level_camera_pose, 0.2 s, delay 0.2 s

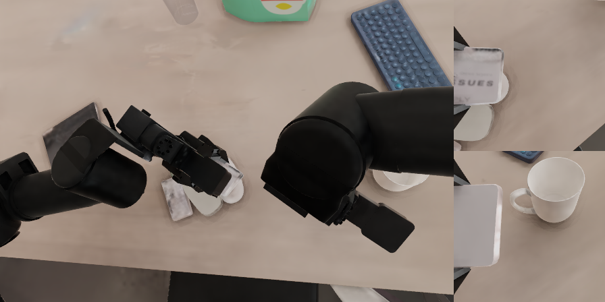R 62 577 128, 20 92 32, -57 38 -73, 80. L -158 627 141, 27 96 -10, -58 8 -81, 55. Camera 717, -20 94 28, 98 20 0
R516644282520592532443538427080 L461657285527596490442508419055

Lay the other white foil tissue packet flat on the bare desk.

R516644282520592532443538427039 L451658312522596484443500418014
